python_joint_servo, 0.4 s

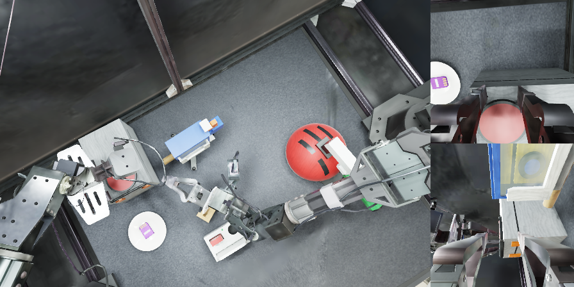R joints -2 47 -7 71 -64 46, 208 133 115, 87 50 -6, -6 -1 -100, 39. L joints 49 0 20 8 72 48, 275 274 131, 3 12 -99, 100 -7 2, 36. Camera 131 52 753, 15 -8 -99, -51 -86 0
right.servo_j([-0.032, 0.813, -0.122, 1.239, -1.119, 0.795])
right.gripper.move(0.039)
left.servo_j([0.863, -0.001, 0.344, 0.144, 1.252, 0.837])
left.gripper.move(0.036)

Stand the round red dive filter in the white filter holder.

right.servo_j([-0.043, 0.810, -0.119, 1.211, -1.117, 0.788])
right.gripper.move(0.040)
left.servo_j([0.868, 0.013, 0.345, 0.123, 1.244, 0.821])
